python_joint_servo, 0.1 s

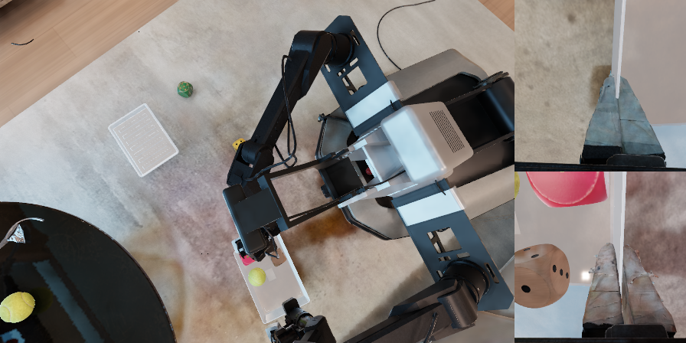R joints 46 149 -111 -10 -35 21, 312 60 69, 25 10 -96, 1 -99 -11, 2. L joints 0 124 -52 -49 -5 -1, 324 309 74, 24 -10 -97, 1 -99 11, 2. Camera 310 30 1159, -8 -18 -98, -91 41 0
right.servo_j([0.803, 2.609, -1.929, -0.168, -0.617, 0.371])
right.gripper.move(0.002)
left.servo_j([-0.007, 2.165, -0.911, -0.852, -0.095, -0.023])
left.gripper.move(0.002)

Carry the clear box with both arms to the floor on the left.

right.servo_j([0.794, 2.645, -1.976, -0.163, -0.603, 0.364])
right.gripper.move(0.000)
left.servo_j([0.000, 2.198, -0.937, -0.865, -0.099, -0.016])
left.gripper.move(0.000)
